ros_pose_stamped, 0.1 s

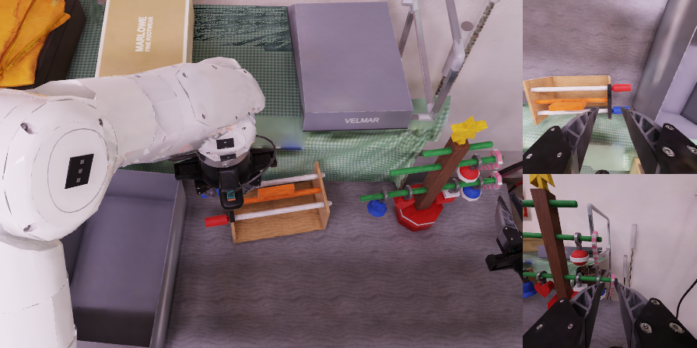R 391 -385 23, 96 23 -15, 23 -97 0, 23. L 410 62 38, 1 2 -100, -17 99 2, 44. Camera 24 3 876, 44 0 -90, 1 -100 0
right_pose: {position: {x: 0.3908, y: -0.3851, z: 0.0230}, orientation: {x: -0.752, y: -0.088, z: -0.649, w: 0.075}}
right_gripper: {position: 0.0228}
left_pose: {position: {x: 0.4100, y: 0.0619, z: 0.0376}, orientation: {x: -0.084, y: 0.996, z: 0.010, w: 0.006}}
left_gripper: {position: 0.0440}

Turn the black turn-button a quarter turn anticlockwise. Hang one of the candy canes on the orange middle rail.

right_pose: {position: {x: 0.3959, y: -0.3882, z: 0.0189}, orientation: {x: -0.751, y: -0.072, z: -0.654, w: 0.060}}
right_gripper: {position: 0.0223}
left_pose: {position: {x: 0.4099, y: 0.0620, z: 0.0373}, orientation: {x: -0.084, y: 0.996, z: 0.009, w: 0.006}}
left_gripper: {position: 0.0444}
